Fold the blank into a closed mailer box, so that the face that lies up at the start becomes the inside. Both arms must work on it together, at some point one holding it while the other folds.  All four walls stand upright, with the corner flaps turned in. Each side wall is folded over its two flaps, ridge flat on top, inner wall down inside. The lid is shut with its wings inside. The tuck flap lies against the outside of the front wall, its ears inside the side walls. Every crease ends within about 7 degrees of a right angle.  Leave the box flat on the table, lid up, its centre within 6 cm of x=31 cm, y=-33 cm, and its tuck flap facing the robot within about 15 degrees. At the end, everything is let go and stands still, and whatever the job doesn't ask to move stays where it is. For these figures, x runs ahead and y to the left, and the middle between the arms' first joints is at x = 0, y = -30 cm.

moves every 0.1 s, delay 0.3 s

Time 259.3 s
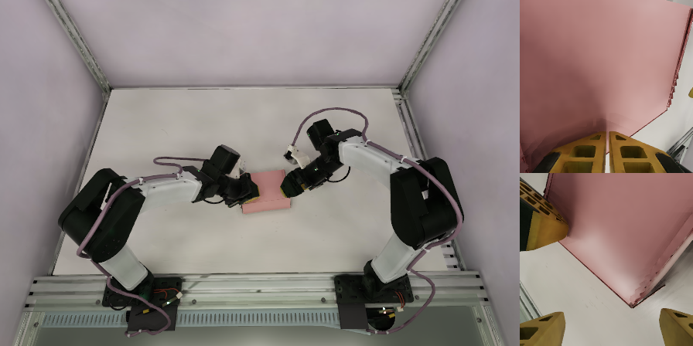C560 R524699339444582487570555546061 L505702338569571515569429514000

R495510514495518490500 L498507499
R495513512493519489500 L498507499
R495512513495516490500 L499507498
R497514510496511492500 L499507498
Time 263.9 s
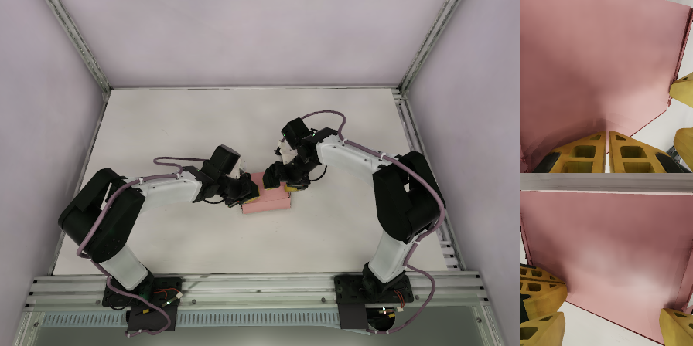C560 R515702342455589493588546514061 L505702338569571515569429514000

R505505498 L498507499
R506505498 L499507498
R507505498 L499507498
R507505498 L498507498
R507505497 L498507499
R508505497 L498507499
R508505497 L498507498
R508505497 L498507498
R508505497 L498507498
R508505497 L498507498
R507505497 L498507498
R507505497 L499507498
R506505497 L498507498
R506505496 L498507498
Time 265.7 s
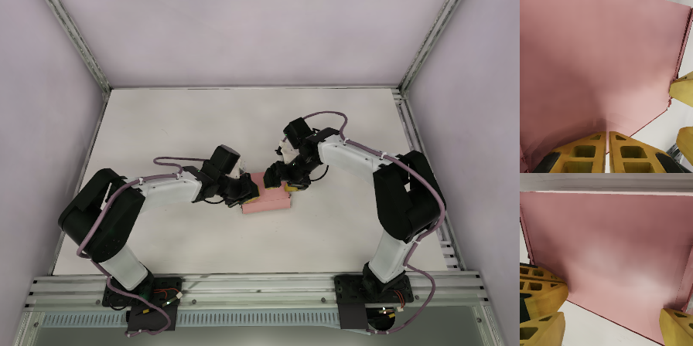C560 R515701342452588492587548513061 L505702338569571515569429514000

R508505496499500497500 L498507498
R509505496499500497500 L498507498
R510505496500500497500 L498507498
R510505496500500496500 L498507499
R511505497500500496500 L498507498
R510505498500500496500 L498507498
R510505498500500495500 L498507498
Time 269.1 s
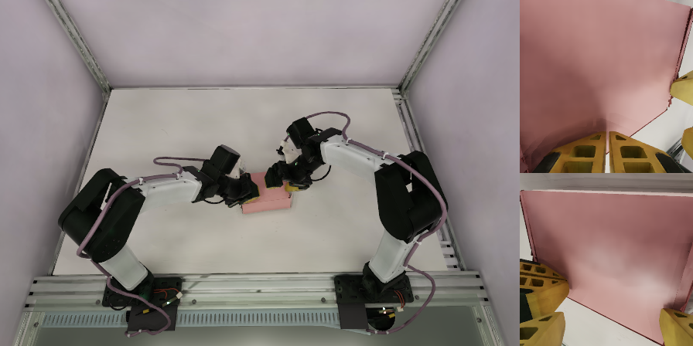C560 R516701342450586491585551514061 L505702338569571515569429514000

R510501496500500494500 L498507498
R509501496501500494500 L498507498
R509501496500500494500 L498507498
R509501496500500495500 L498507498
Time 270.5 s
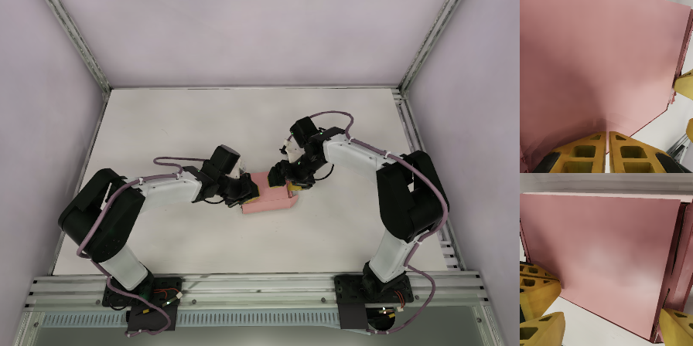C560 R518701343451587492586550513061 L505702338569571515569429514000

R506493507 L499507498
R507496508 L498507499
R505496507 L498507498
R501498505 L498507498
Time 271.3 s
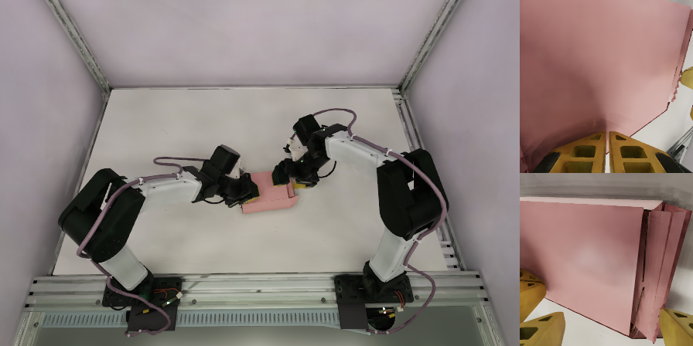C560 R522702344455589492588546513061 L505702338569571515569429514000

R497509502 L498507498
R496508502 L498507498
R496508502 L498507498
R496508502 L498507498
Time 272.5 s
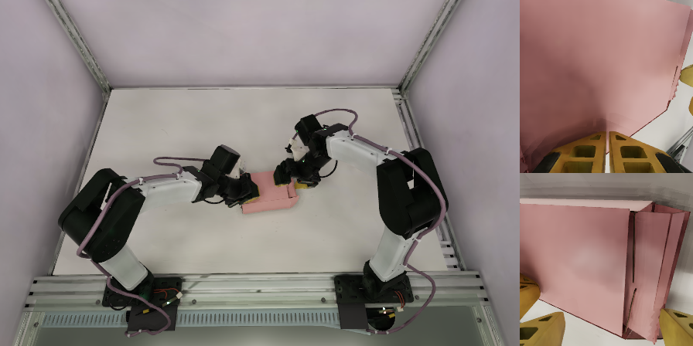C560 R523703345455589491588545511062 L505702338569570515569429514000

R500495500 L498507498
R501492500 L498507498
R501488499 L498507498
R502485500 L498507499
R502482500 L498507498
R502482500 L498507498
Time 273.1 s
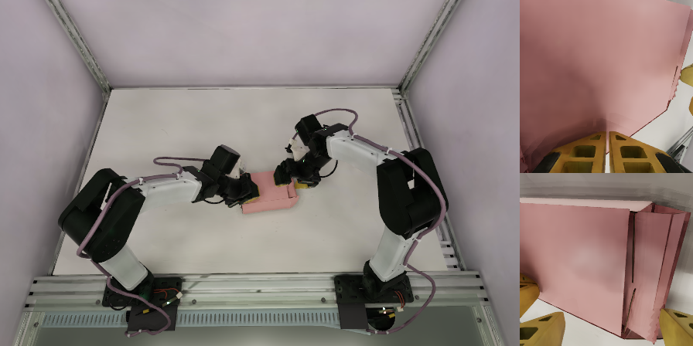C560 R523703345455589492588545513062 L505702338569570515569429514000

R500481501 L498507498
R502482504 L498507498
R504484506503500501500 L498507498
R504489507503500502500 L498507498
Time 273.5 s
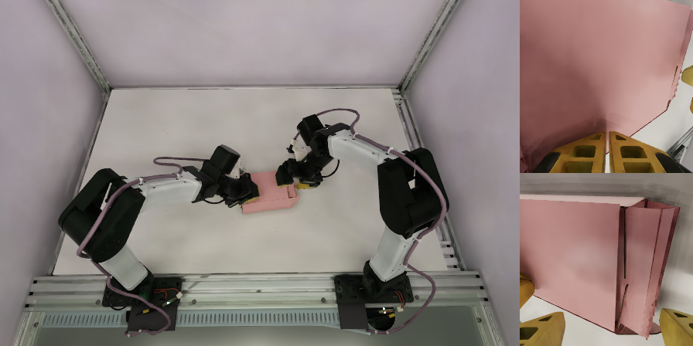C560 R525703344456589490589545512062 L505702338569570515569429514000

R502493506503499502500 L498507498
R499493504502499502500 L498507499
R496496503 L498507499
R494499502 L498507498
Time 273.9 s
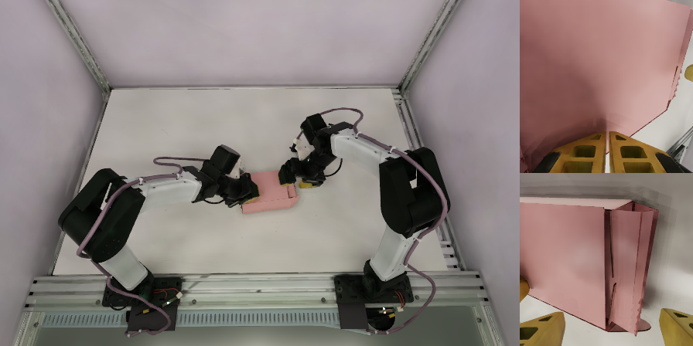C560 R527703346456589491589545512062 L505702338569570515569429514000

R494502502 L498507498
R494504501 L498507498
R492505501 L498507498
R491505501 L498507498
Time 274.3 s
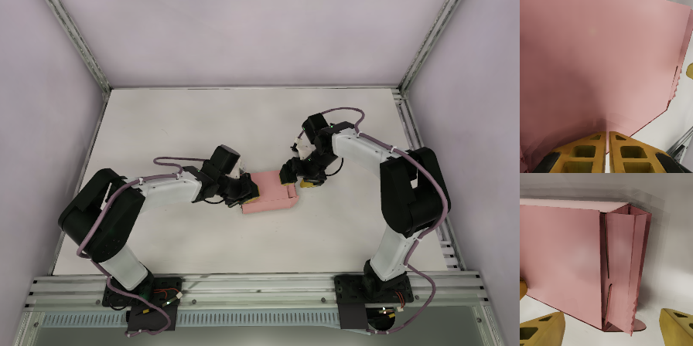C560 R527703346456589491589545512062 L505702338569570515569429514000

R491502501 L498507498
R492500501 L498507499
R493499501 L498507498
R493499500 L498507498
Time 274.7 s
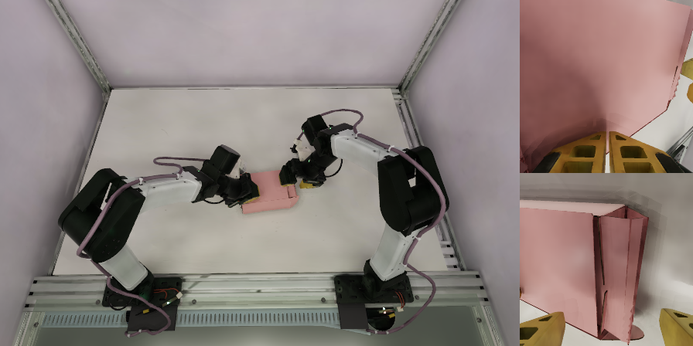C560 R527705346456589491589545512062 L505702338569570515569429514000

R493499500 L498507498
R493499499 L498507499
R494498499 L498507499
R495498499 L498507498
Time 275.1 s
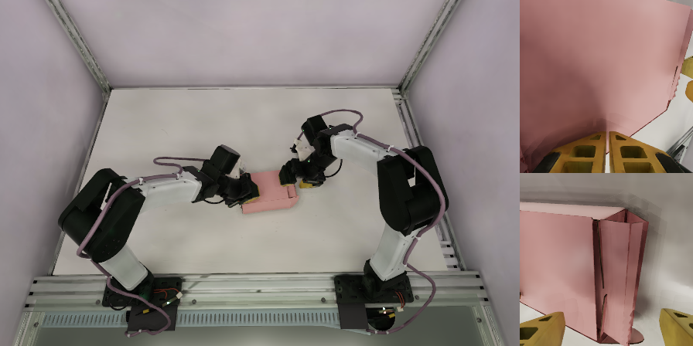C560 R527705346456589492588545513062 L505702338569570515569429514000

R496498500 L498507498
R497498501 L498507498
R498498501 L498507498
R498498501 L498507498
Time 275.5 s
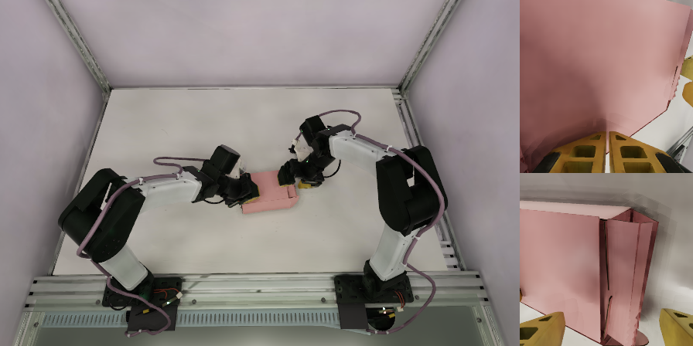C560 R526705346456589491588545513062 L505702338569570515569429514000

R499498501 L498507498
R499498501 L498507498
R499498501 L498507498
R499498501 L498507498
R499498501 L498507499
L498507499
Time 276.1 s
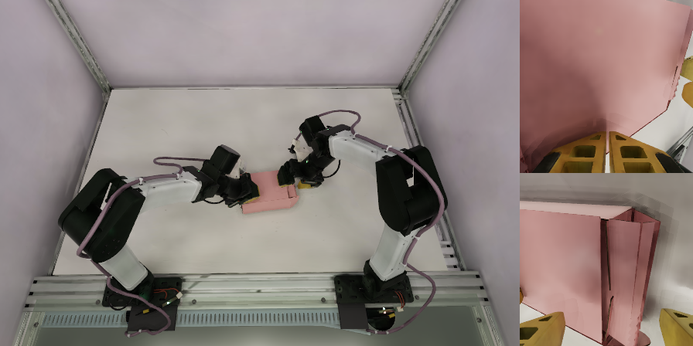C560 R526705346455589491588545513062 L505702338569570515569429514000

L498507499
L499507498
L499507498
L498507498
L498507499
R497499501 L498507499
R494499500 L498507498
R493500499 L498507498
R492501499 L498507498
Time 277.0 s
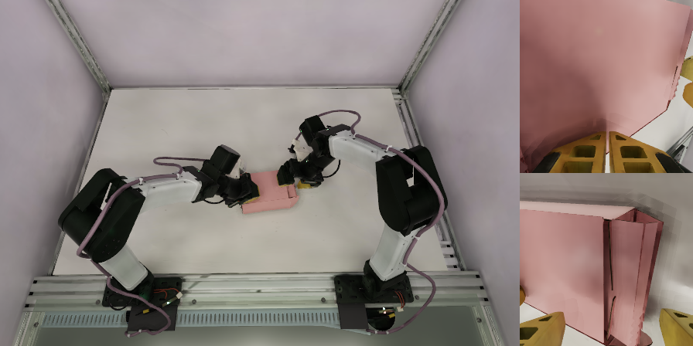C560 R526705346455589491588546513062 L505702338569570515569429514000

R492501500 L498507498
R494501501 L498507498
R493500501 L498507499
R493500501 L498507499
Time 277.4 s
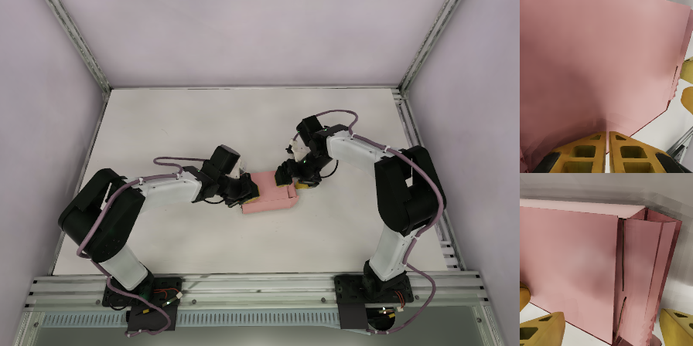C560 R523705345455589491588546513062 L505702338569570515569429514000

R492499501 L498507498
R492499501 L498507498
R493500502 L498507498
R494500502 L498507498
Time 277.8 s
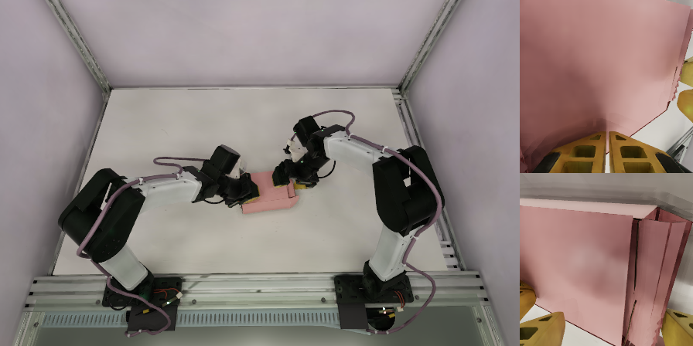C560 R521705345455589491588546513062 L505702338569570515569429514000

R495501502 L498507498
R496500502 L498507498
R497501502 L498507499
R498501502 L498507499
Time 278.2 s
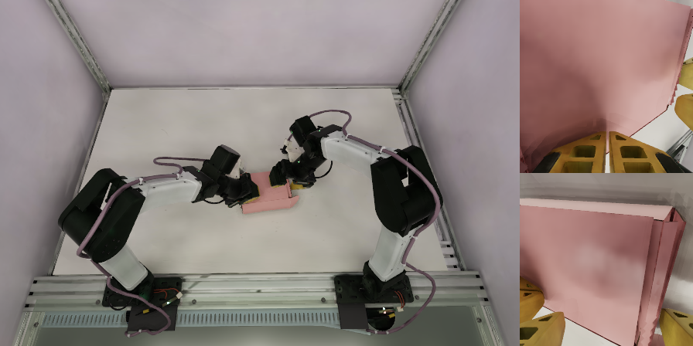C560 R520704345455589490588546513062 L505702338569570515569429514000

R499501503 L498507498
R499501502 L498507498
R499501503 L498507498
R499501502 L498507498
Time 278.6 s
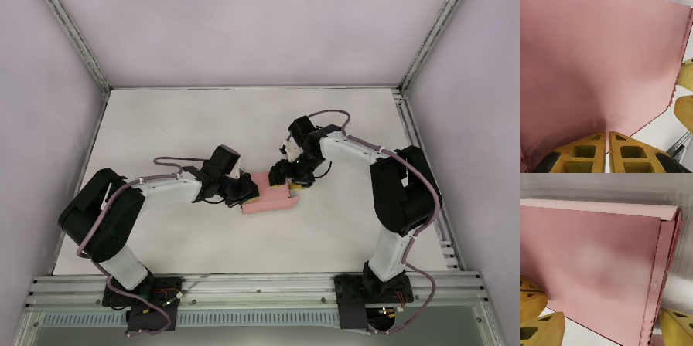C560 R519704345455589490588546512062 L505702338569570515569429514000

R499501502 L498507499
R499501502 L498507499
R499501502 L498507498
R499501502 L498507498
R499500502 L498507498
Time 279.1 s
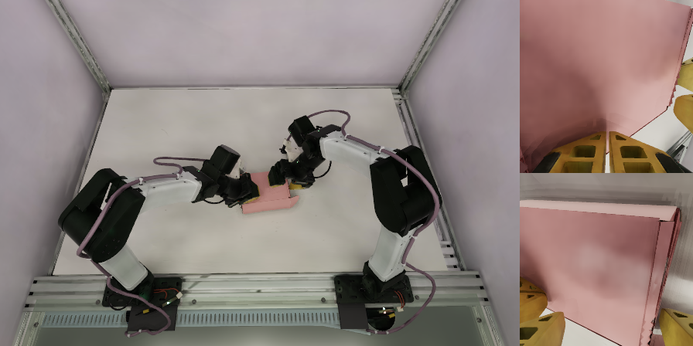C560 R519704345455589491588546512062 L505702338569570515569429514000

L498507499
L498507498
L498507498
L498507498
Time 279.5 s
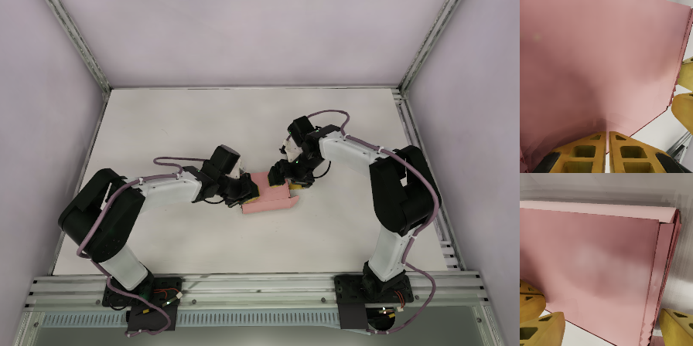C560 R519705345455589491588545512062 L505702338569570515569429514000

L498507498
L498507498
L498507498
R505493502 L498507499
R511488503 L498507499
R514486502504494504500 L498507499
R517485500506487508500 L498507498
R519486496507483511495 L498507498
R519485492508480513495 L498507498
R517485487508478514495 L498507498
R517486483508477515495 L498507498
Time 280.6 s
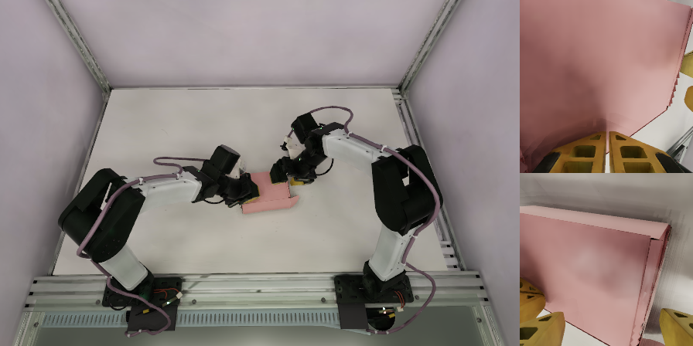C560 R521703348453588493586548520061 L505702338569570515569429514000

R518488480507476515495 L498507498
R519489478506476515495 L498507498
R519491476505476515495 L498507499
R519494473504476515495 L498507499
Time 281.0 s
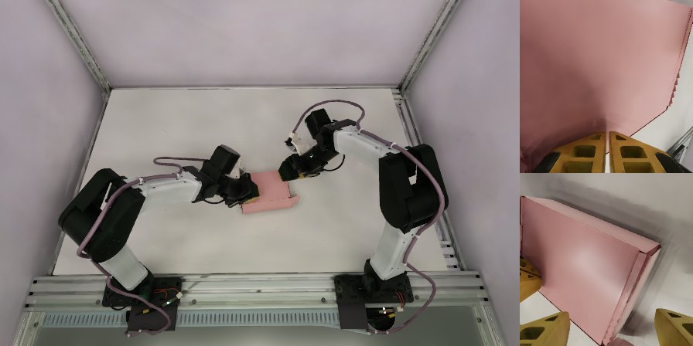C560 R525702352444582494574553541054 L505702338569570515569429514000

R518497472503476515495 L498507498
R517501471501476515495 L498507498
R516503470500476515495 L498507498
R514502472501476516495 L498507498
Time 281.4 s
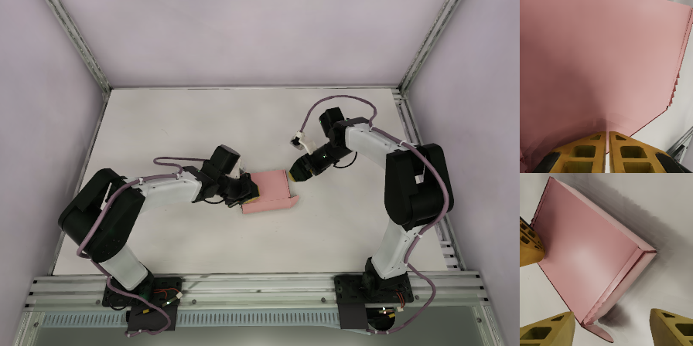C560 R530700353435575491553553566047 L505702338569570515569429514000

R511498474502477517495 L498507499
R509497474502477517495 L498507499
R506498473501478517495 L498507498
R504498473500478517495 L498507498
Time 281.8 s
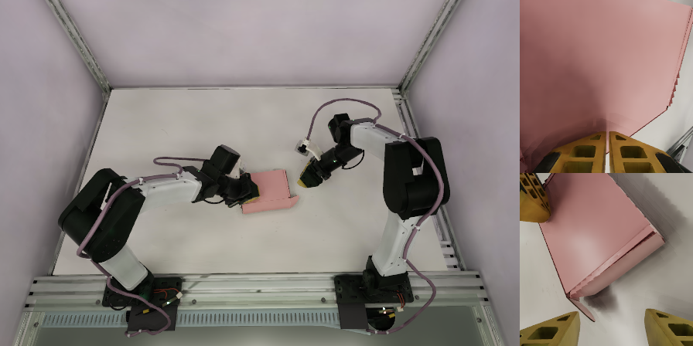C560 R534704352430569481530551581040 L505702338569570515569429514000

R503498473499480517495 L498507498
R502496473498482516500 L498507499
R502494474496486514500 L498507498
R502492475495488513500 L498507498
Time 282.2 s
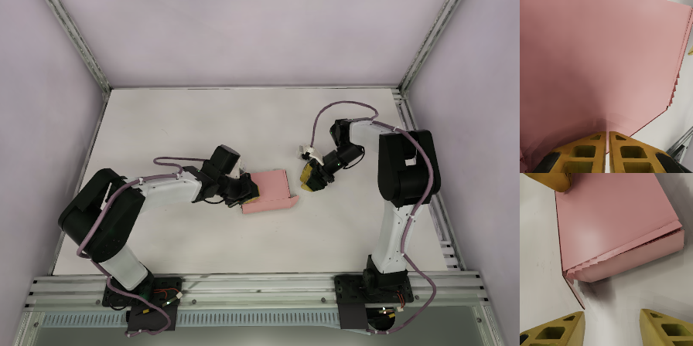C560 R534708351428564471503544590033 L505702338569570515569429514000

R501492476495489512500 L498507498
R501492476494489512500 L498507498
R501491476492492510500 L498507499
R501488477489496507500 L498507498
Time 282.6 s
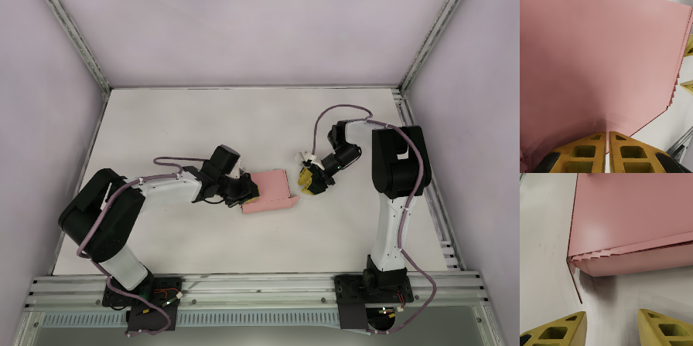C560 R533711349428559464484536592032 L505702338569570515569429514000

R502485478487499505500 L498507499
R502484480486501504500 L498507498
R502485480486502503500 L498507498
R502486480485502503500 L498507498
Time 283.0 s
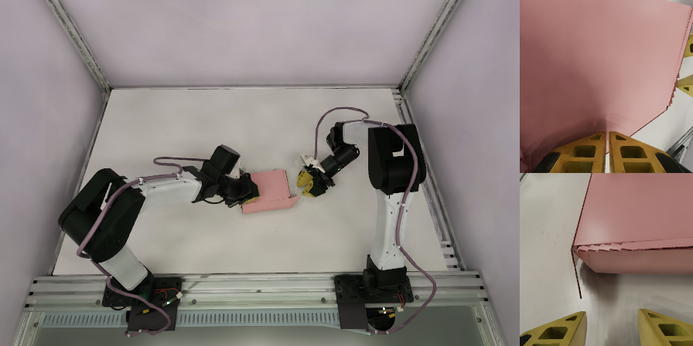C560 R533712349428558461474530592032 L505702338569570515569429514000

R502487480485502502500 L498507498
R503489481486501501500 L498507498
R503491484489501500500 L498507498
R503493487491501499500 L498507498
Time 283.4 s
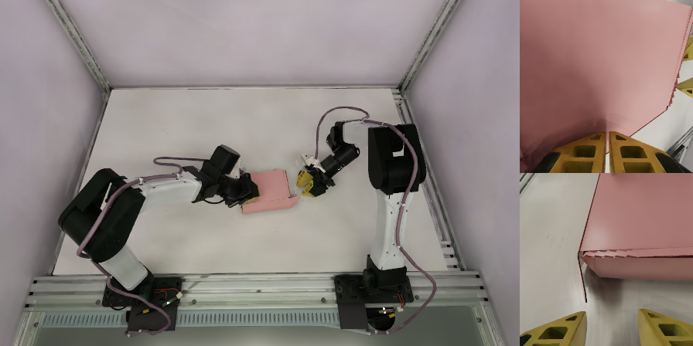C560 R532711348427555460473531591032 L505702338569570515569429514000

R502496490493501499500 L498507499
R502498492495500499500 L498507499
R501499495497500499500 L498507499
R501500497 L498507498
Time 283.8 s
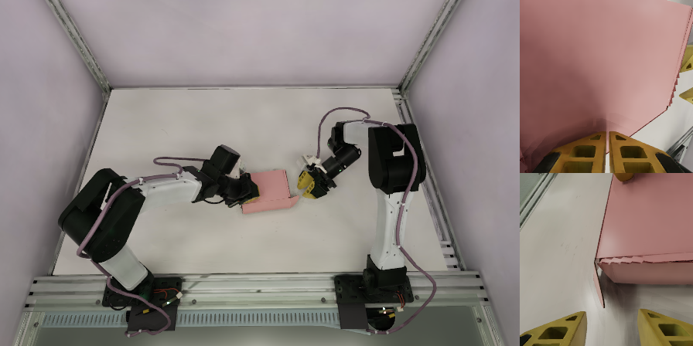C560 R532709345426551456474538589032 L505702338569570515569429514000

L498507498
L498507498
L498507498
L498507498
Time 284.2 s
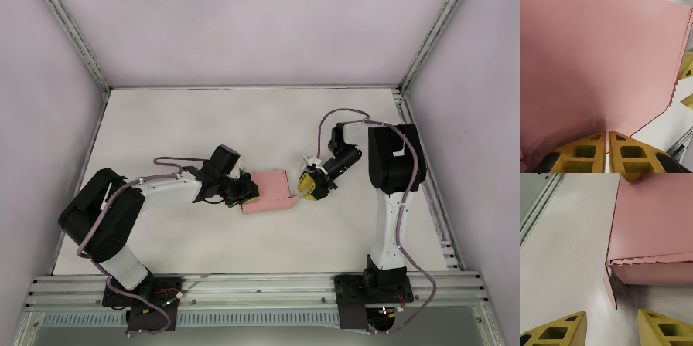C560 R533708343426550455474541588032 L505702338569570515569429514000

R498501500 L498507498
R496503499500501499500 L498507499
R493504497 L498507499
R491504498500501499500 L498507498
R492503502 L498507498
R490503504505500500495 L498507498
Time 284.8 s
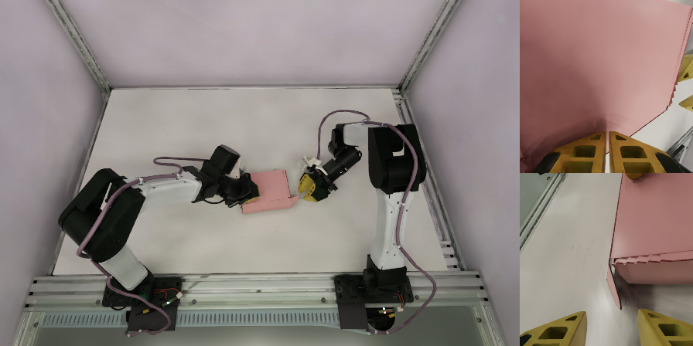C560 R533709342426549454475543587032 L505702338569570515569429514000

R489504503505500501495 L498507499
R488505502506500501495 L498507498
R488504503506500501495 L498507498
R488503504507500501495 L498507498
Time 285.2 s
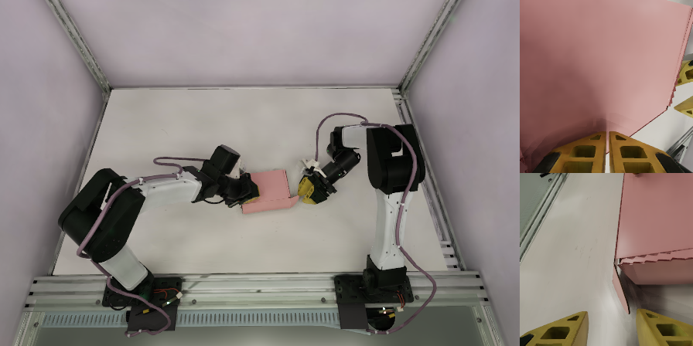C560 R532710339426549453476547585028 L505702338569570515569429514000

R488502505507500502495 L498507499
R489500506507500502495 L498507499
R491498506507501502495 L498507498
R493497506506502501495 L498507498
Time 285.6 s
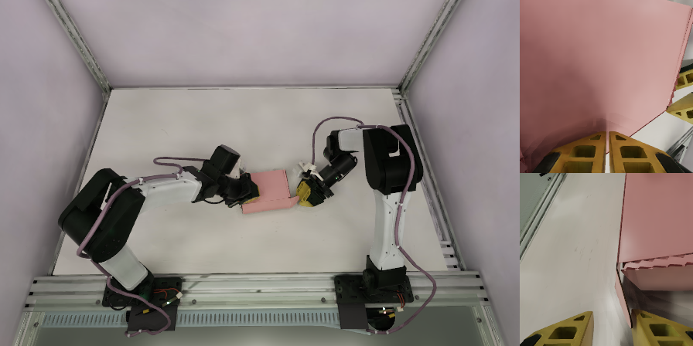C560 R530712338427548452477548585022 L505702338569570515569429514000

R494496506505502500495 L498507498
R494495508505502500495 L498507499
R494495508506501501495 L498507499
R494495508507501501495 L498507498
